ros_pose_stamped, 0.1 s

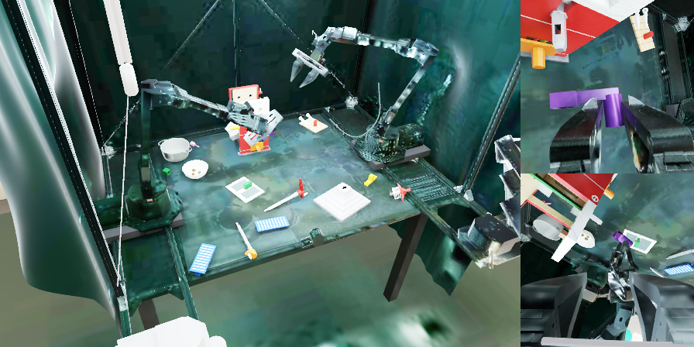R 177 -159 312, -5 63 -77, -82 -46 -33, 38. L 109 -22 160, 58 -56 -60, -5 -76 65, 17. Camera -1021 484 936, 73 -30 -62, -38 -93 0
right_pose: {position: {x: 0.1773, y: -0.1587, z: 0.3118}, orientation: {x: -0.837, y: 0.432, z: 0.177, w: 0.286}}
right_gripper: {position: 0.0376}
left_pose: {position: {x: 0.1091, y: -0.0221, z: 0.1597}, orientation: {x: 0.891, y: 0.083, z: 0.291, w: 0.339}}
left_gripper: {position: 0.0165}

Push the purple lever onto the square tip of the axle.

right_pose: {position: {x: 0.2103, y: -0.1410, z: 0.3179}, orientation: {x: -0.803, y: 0.483, z: 0.191, w: 0.292}}
right_gripper: {position: 0.0382}
left_pose: {position: {x: 0.1041, y: -0.0248, z: 0.1558}, orientation: {x: 0.888, y: 0.081, z: 0.304, w: 0.335}}
left_gripper: {position: 0.0000}
